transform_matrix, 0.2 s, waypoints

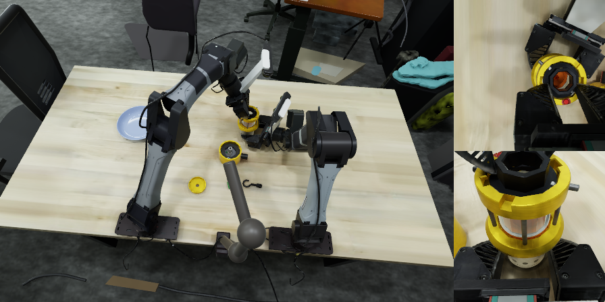R 412 -56 26, 35 87 -35, 93 -37 0, 56. L 412 -49 145, 0 -48 -87, -100 -2 1, 36. Camera -170 -8 846, 50 3 -87, 9 -100 2
right matrix: 0.125 0.928 0.350 0.412 0.323 -0.372 0.870 -0.056 0.938 0.005 -0.346 0.026; gripper: 0.056
left matrix: 0.026 -1.000 0.002 0.412 -0.875 -0.024 -0.484 -0.049 0.484 0.011 -0.875 0.145; gripper: 0.036

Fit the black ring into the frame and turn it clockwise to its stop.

right matrix: 0.126 0.932 0.339 0.409 0.318 -0.362 0.876 -0.055 0.940 -0.003 -0.342 0.026; gripper: 0.015
left matrix: 0.025 -1.000 0.002 0.412 -0.875 -0.023 -0.484 -0.049 0.484 0.010 -0.875 0.145; gripper: 0.027
